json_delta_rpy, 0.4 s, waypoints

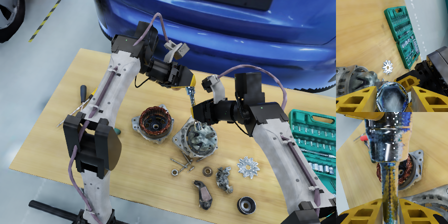R 393 43 221, 17 79 -59, 71 -51 -48, 13. L 450 80 269, 15 -86 -49, -35 -51 79, 34. Camera 47 37 824, 46 12 -88, 26 -97 0

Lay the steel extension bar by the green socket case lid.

{"right": {"position": {"x": -0.6, "y": 0.4, "z": 2.2}, "rotation": {"roll": 0.1, "pitch": -0.4, "yaw": 0.4}, "grip": 0.00}, "left": {"position": {"x": -0.3, "y": 4.9, "z": 6.1}, "rotation": {"roll": -0.4, "pitch": -0.5, "yaw": -0.5}, "grip": 0.59}}
